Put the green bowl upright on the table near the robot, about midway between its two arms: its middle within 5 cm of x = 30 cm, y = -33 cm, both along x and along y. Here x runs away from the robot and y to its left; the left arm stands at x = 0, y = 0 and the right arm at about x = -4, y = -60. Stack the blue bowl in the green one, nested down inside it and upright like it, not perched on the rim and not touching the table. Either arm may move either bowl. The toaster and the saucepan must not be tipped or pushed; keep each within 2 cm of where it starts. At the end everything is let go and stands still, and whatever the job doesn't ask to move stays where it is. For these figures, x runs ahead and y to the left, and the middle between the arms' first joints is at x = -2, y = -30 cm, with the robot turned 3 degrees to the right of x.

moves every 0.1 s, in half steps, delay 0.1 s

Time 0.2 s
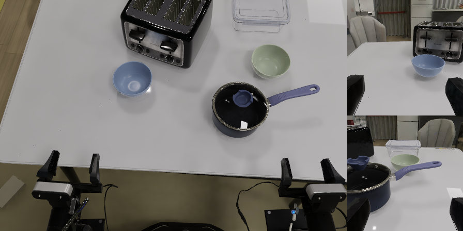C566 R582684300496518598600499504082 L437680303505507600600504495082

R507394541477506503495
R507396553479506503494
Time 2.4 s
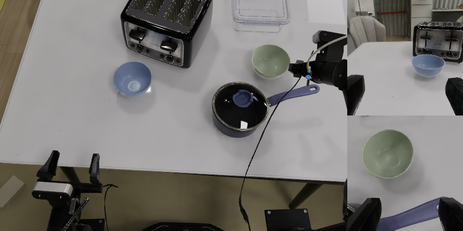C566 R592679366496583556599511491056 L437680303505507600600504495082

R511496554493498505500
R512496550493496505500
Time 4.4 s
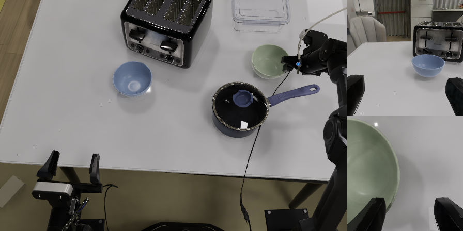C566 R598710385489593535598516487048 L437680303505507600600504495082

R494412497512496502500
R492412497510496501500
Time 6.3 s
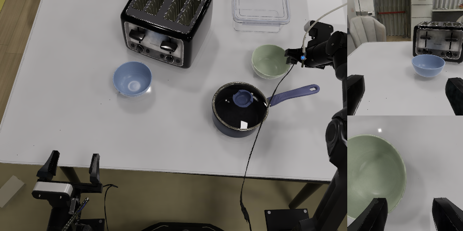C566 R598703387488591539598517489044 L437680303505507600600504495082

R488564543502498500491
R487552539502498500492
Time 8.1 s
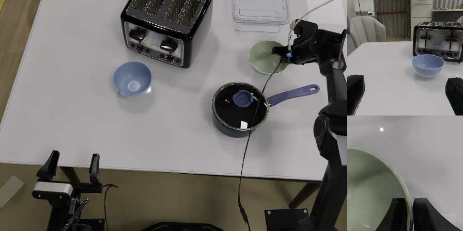C566 R591707392487591538598518490004 L437680303505507600600504495082

R504480499
R504480499
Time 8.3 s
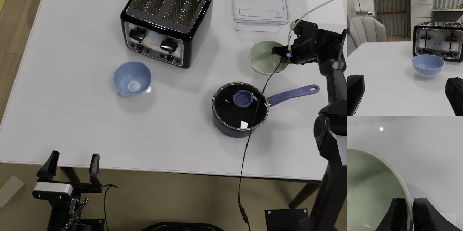C566 R591707392487592538598518490004 L437680303505507600600504495082

R504482499
R502486500
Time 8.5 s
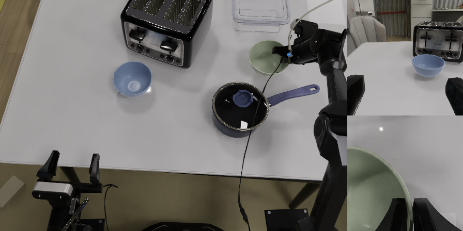C566 R591706392488592538598517490004 L437680303505507600600504495082

R502490500
hold
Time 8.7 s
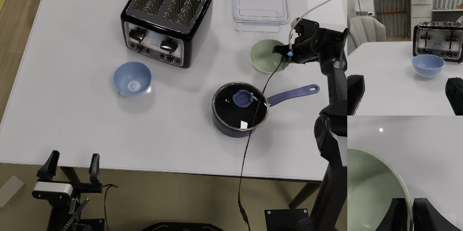C566 R591705392488591539598517490004 L437680303505507600600504495082

hold
hold
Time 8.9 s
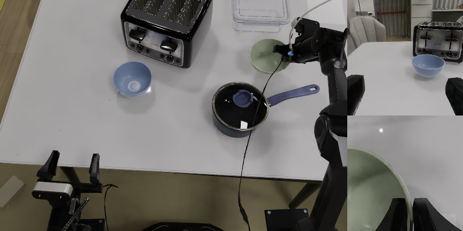C566 R591704392488591539598517490004 L437680303505507600600504495082

hold
R483482492500502500497 L503488506490500497500
R464462481 L504476515481500494500
R445450473 L507464523475500491500
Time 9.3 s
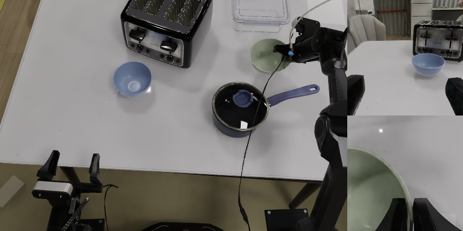C566 R591703391489591539598517489004 L438680303505510599600503495082

R428452465498502502496 L508458529473500487500
R422464462 L508462535473500487494
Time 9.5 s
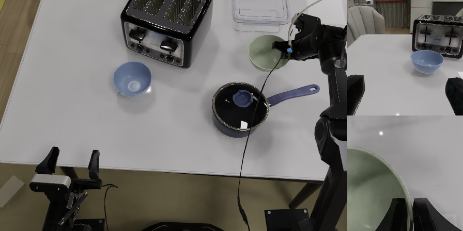C566 R587697390489591541598517488004 L438678305505517598600501494082

R424474460 L509466539472498486494
R426482460 L509470543473498487494
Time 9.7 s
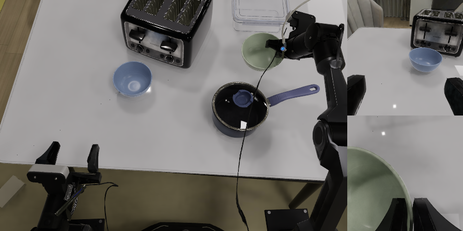C566 R580692387489590541598518488004 L439675308506524597600497494078

R426484460496502499497 L508472545473498487500
R424488460 L510476548473496489500
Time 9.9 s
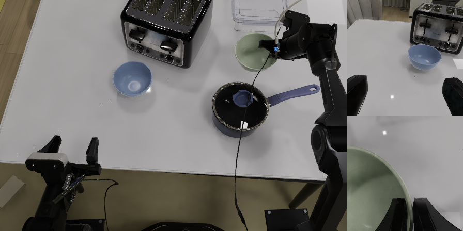C566 R575689384489591541598518487004 L439673311506532595600494495075

R424490460496504498497 L510478548473496489500
R425492458 L510484550475496489500
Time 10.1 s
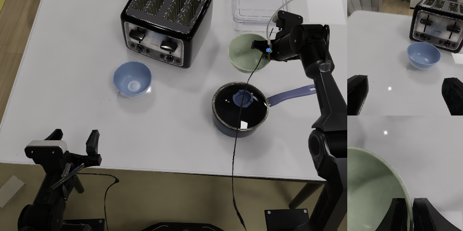C566 R568686381489590541597518487004 L440671315506539592599490497074

R427496456496504498497 L510488550477496491500
R429500455 L512492550479496491494
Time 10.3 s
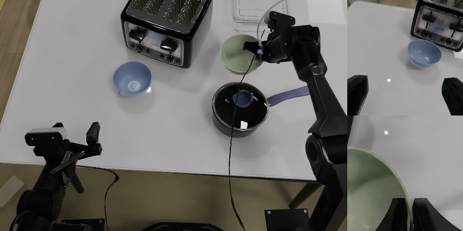C566 R562684378490590541597518486004 L440671319506545589599488500074

R431502453496504498497 L512492550479496493494
R434506449496504498497 L512494548479496493495
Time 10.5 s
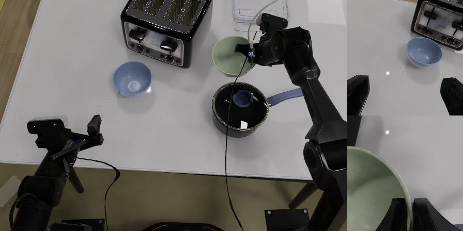C566 R556682374490590542597518485004 L441671323506551586599486502070

R436510446495504495497 L510496548481496494500
R441514442495504495497 L510502546481496494500
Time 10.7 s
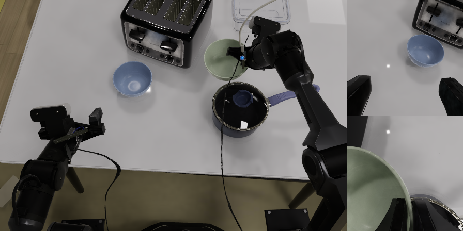C566 R550680370490590542597518483004 L441672328505557582599485504067

R443518440497504496497 L511500544481496494500
R448524437497506494497 L513502544481496494495
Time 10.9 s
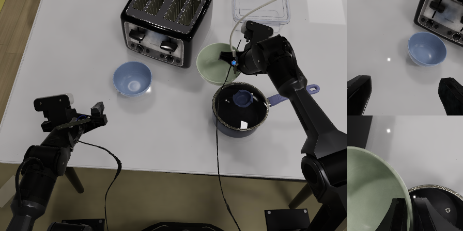C566 R545679365490591541597518482004 L442673332505562578598484507067

R450528437497506494497 L513504542483496494495
R454534438499504494497 L515506540483496494495
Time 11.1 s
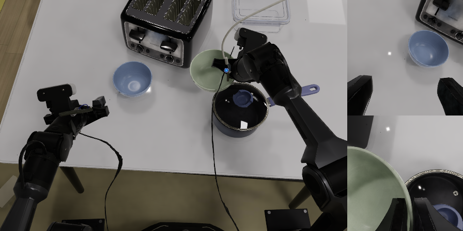C566 R540679359491591541596518480004 L442674337504567574598483509064

R456536436499504494497 L513508538483496494500
R462542435501504494497 L514508536483496494500
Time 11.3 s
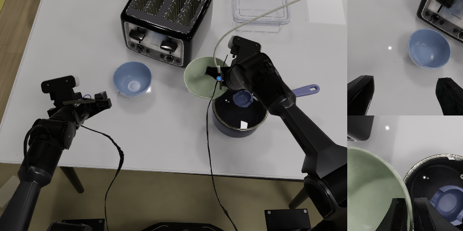C566 R536679353492591541596518479004 L443677341504571571598483511061

R466546435501504492497 L512508532484494496500
R470554436501504492497 L514508530485494494500
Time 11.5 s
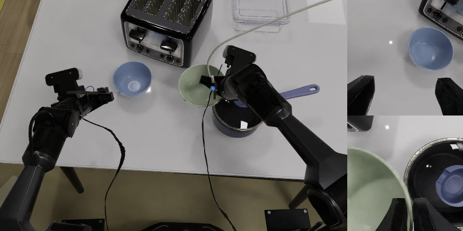C566 R532680347492591541596518477004 L444679345504574567597483514060

R472558436499504492497 L512508530484494496500
R475568440499502492497 L511510528486496496493
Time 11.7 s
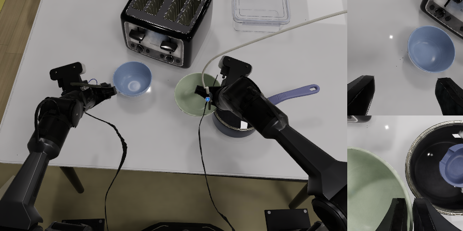C566 R530682340493591542595519475004 L445682348504578563597482517060

R477574443499502490497 L511510526486496498493
R482584449499500490497 L511510524486494498495
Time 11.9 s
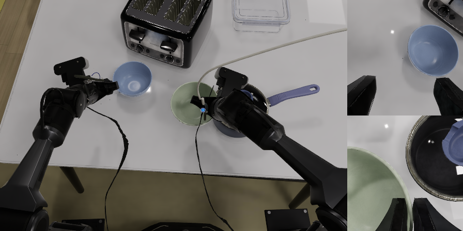C566 R527685335493591542595519474004 L445685352503581559597482519055

R486592454500500488497 L511508524486494498500
R490600465502498488497 L509508521486494498500
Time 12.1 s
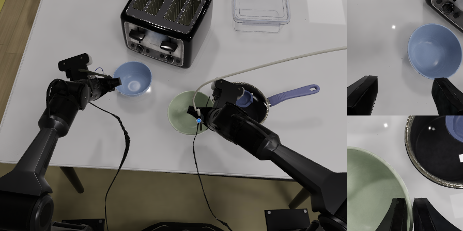C566 R525690330494591542594519472004 L446688355503583555596482522053

R495602473502498488497 L508506517488496498500
R500584484500496488497 L507494505492496499500
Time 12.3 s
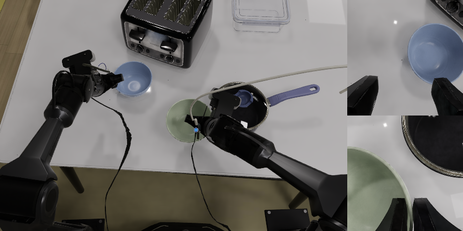C566 R524695326494590543594520471004 L446692358502586552596483524053

R505580493500496488497 L508488501494498499495
R509582495498494486497 L506484497494498499495
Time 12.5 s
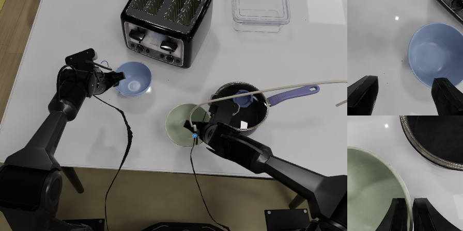C566 R524699325493590544593521471004 L447694360502587549595483526051

R511584495496494483497 L506484497494498499500
R513582496496494483497 L505482495
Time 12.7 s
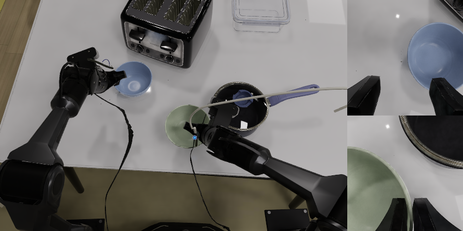C566 R524702325493589544593522471004 L447696362502588547595484526048

R513570496496494483497 L505476491498498500500
R513560496496494483497 L505474491498498500500
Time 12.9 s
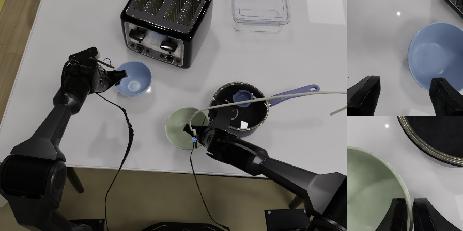C566 R524705325493589544593522471004 L447698363501589546595484527048

R513554496496494483497 L507474491498498500500
R513552496496494483497 L505474493496498499500
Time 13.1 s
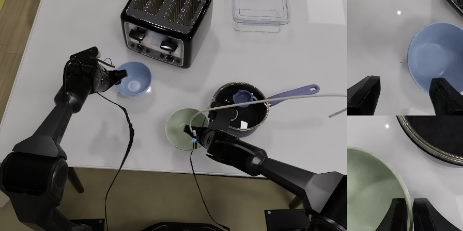C566 R524706325492589544593522471004 L447699363501589545595484528048

R513552496496494481497 L505476493
R513552496496492481497 L503476490496498501500
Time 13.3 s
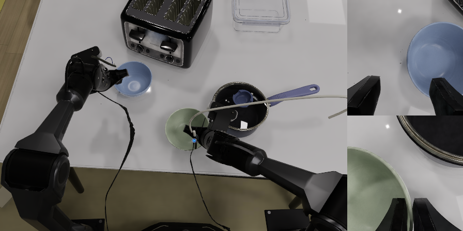C566 R523706325492589545593523470004 L448700364501590543594485529048

R515552494496492481497 L503472490
R515550494494494483497 L504466486
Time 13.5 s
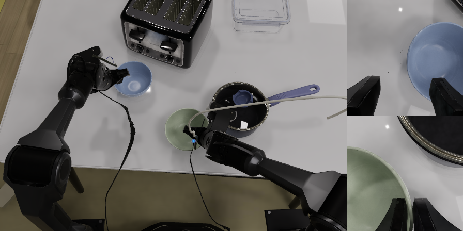C566 R523707325493589545593522471004 L448702365501591542594485530048

R515548494494494483497 L504462484
R515546496494494483497 L502458482
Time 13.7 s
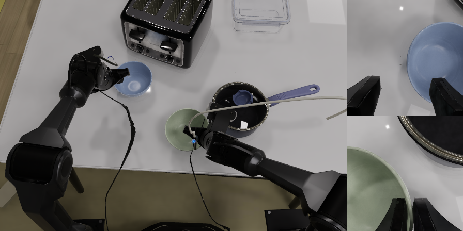C566 R523707325493589545593522471004 L448702365501591541594486530048

R515546494494494483497 L502458482
R515546494494494483497 L502458482
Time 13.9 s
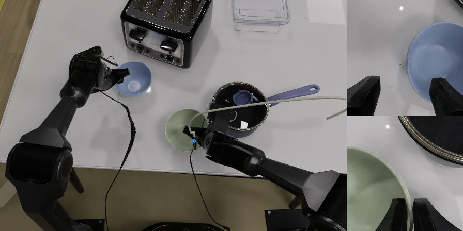C566 R523708325493589545593522471004 L448703365501591541594486530048

R513538496496494485497 L503458480
R508522497499496490497 L500460484
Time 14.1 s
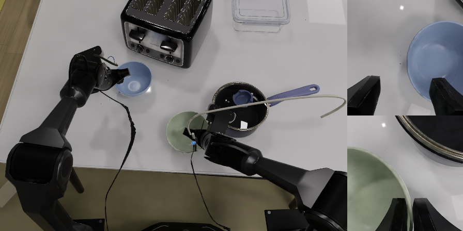C566 R524711324496590543594518471004 L448702365500591541594486530048

R504508499501496494497 L499468490
L501482496
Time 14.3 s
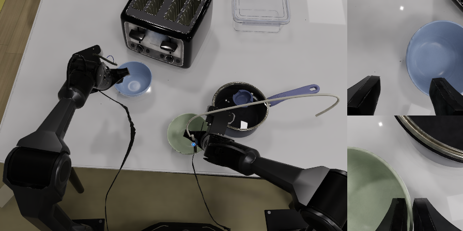C566 R525713324497590543595516473004 L448699364500591542594486530048

L500494498
hold
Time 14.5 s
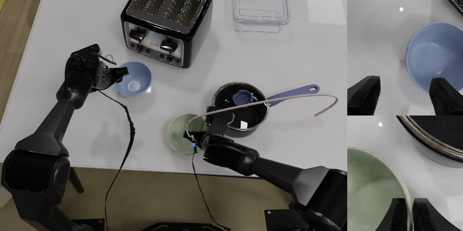C566 R525713324498590543595515474004 L448697363500591542594486530048

hold
hold
R502500500500500500531 L501520510
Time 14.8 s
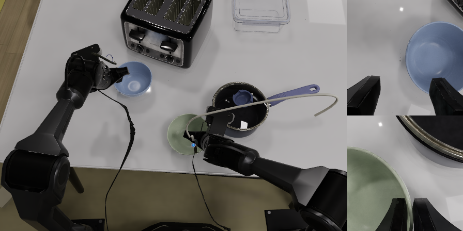C566 R525713324498590543595515474004 L448697363500591542594486530048

R502500500500500500531 L504538519
R502500500500500500523 L505554527500500498495
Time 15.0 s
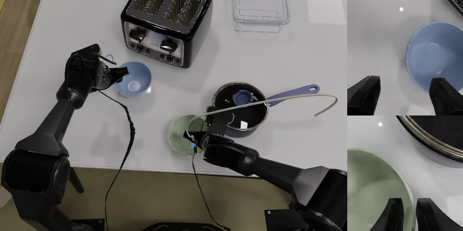C566 R525713324498590543595515474020 L448698363500591542594486530048

R500500500500502500505 L504564533500500498495
R501482490 L504566533
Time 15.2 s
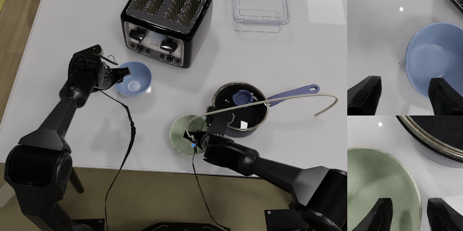C566 R525713324498590543595515474034 L449701365500591542594486530045

R502464482 L502564533
R503448476 L502560531500500498491
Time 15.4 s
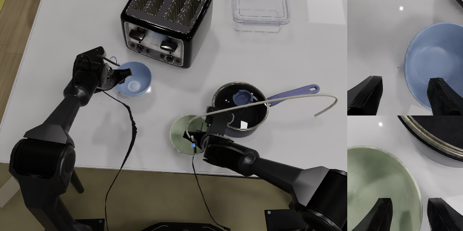C566 R525712324497590543595515474034 L449707367500591541594486530044

R506440472 L502556531500500498491
R511436477 L500544528502500498488
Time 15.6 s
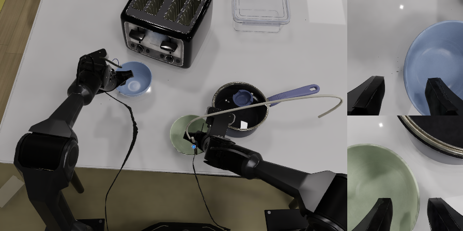C566 R525708322498590543596515474034 L449712369500592540594486530037

R516436482 L499532524504500499492
R528442489498500500500 L498516518504498499469
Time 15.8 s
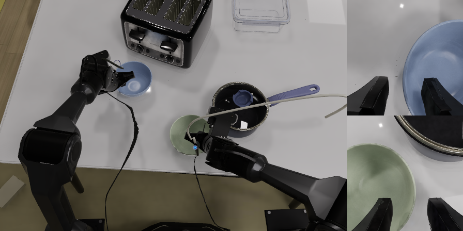C566 R526704320498590544595515474034 L449716371501592540595487530030

R537450497 L496506512504498499473
R544458504496498498500 L497502510504498499487
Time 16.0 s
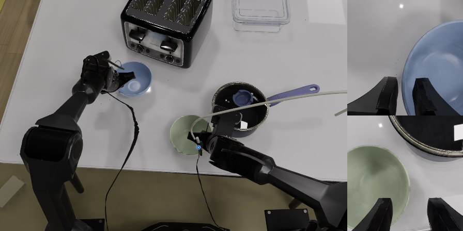C566 R528699319498590543596514475034 L450717371501592540594486530009

R551466509 L497500508
R551474511 L501480504502500498500
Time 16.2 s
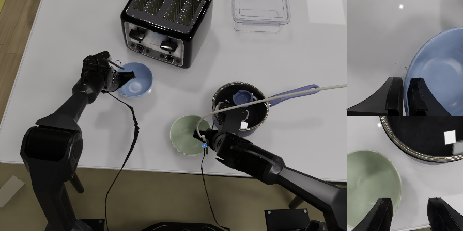C566 R532696319498590543596513475034 L450717372501591540594486530003

R547482508496498499500 L504466501
R542492505 L508456497502502498498
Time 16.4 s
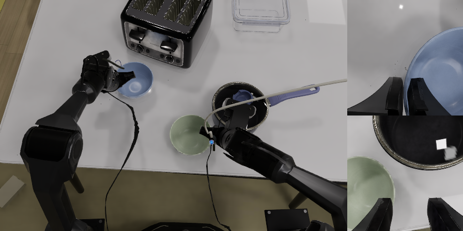C566 R536694321498590543596514475034 L450716372501591541594486530003

R526498501 L506460497
R520500501 L511462495502504500498
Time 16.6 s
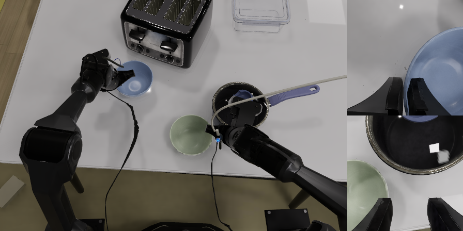C566 R539693321498591542596513476034 L450714372501591541594486530003

R518500500 L513466494502506498498
R518500502 L515468492502506498498
